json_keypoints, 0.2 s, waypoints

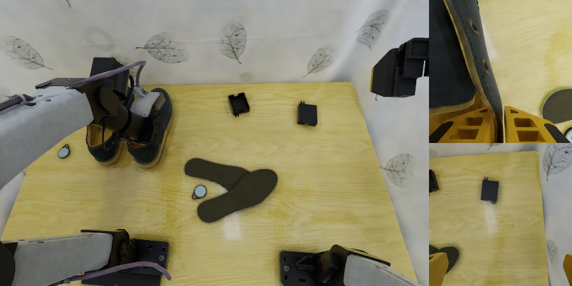R 282 -274 305, 47 -1 -88, -1 -100 0, 94. L 284 188 69, 18 -28 -94, -20 -95 25, 6. Camera 54 1 562, 41 6 -91, 7 -100 -4
{"right": {"points": [225.8, -273.1, 410.9, 282.3, -216.8, 304.6, 281.6, -330.8, 305.0]}, "left": {"points": [261.8, 222.2, 182.4, 281.0, 175.7, 72.6, 286.2, 200.5, 66.2]}}

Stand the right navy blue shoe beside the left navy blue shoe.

{"right": {"points": [225.8, -273.1, 411.0, 282.4, -216.9, 304.8, 281.7, -330.9, 305.2]}, "left": {"points": [263.4, 226.9, 175.0, 287.0, 186.3, 64.2, 290.6, 205.4, 59.7]}}
